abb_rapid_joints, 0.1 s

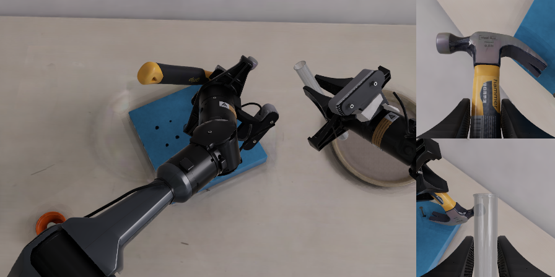R joints -12 107 -62 -79 -41 44, 481 -194 178, 70 61 -38, 70 -70 16, 19. L joints -45 141 -115 57 42 46, 526 -33 120, 83 1 -56, -46 59 -66, 27. Camera 86 -24 886, 39 1 -92, 1 -100 0
T_ROB_R: MoveAbsJ [-11.8,107.4,-61.8,-79.2,-41.4,44.1], vmax, fine, tool0;
T_ROB_R: g_MoveTo 19.1;
T_ROB_L: MoveAbsJ [-45.0,140.7,-115.0,56.9,41.6,46.0], vmax, fine, tool0;
T_ROB_L: g_MoveTo 26.7;

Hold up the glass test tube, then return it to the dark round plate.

T_ROB_R: MoveAbsJ [-12.2,107.1,-61.7,-78.7,-40.8,43.6], vmax, fine, tool0;
T_ROB_R: g_MoveTo 7.8;
T_ROB_L: MoveAbsJ [-44.3,140.4,-114.5,57.8,41.8,45.5], vmax, fine, tool0;
T_ROB_L: g_MoveTo 0.0;
